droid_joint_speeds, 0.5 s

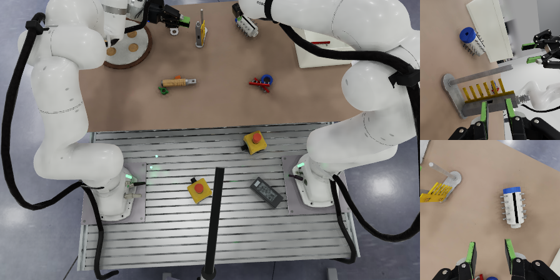R joints -2 -3 27 -121 5 133 -6, 534 -142 184, 18 14 -97, 50 -86 -3, 46. L joints -2 38 -5 -95 -76 92 58, 585 77 95, -26 -96 -14, -20 -9 98, 31. Camera -219 21 1083, 29 -1 -96, -6 -100 -1

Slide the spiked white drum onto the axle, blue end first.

[-0.05, -0.09, -0.13, -0.30, 0.19, 0.28, -0.40, 0.48, -0.04, -0.18, 0.04, -0.10, 0.12, 0.16, 0.21, 0.64]
